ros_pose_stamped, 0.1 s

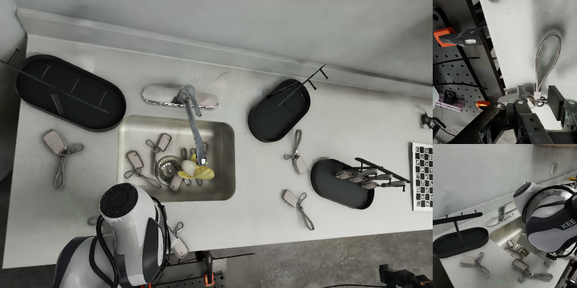R 306 58 192, -35 -37 -86, 93 -23 -28, 30. Camera 441 204 1018, 15 -36 -92, -4 -93 36
pose: {position: {x: 0.3063, y: 0.0582, z: 0.1916}, orientation: {x: 0.739, y: 0.619, z: -0.263, w: 0.033}}
gripper: {position: 0.0305}

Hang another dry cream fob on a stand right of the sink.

pose: {position: {x: 0.3045, y: 0.0544, z: 0.1790}, orientation: {x: 0.739, y: 0.619, z: -0.265, w: 0.035}}
gripper: {position: 0.0309}
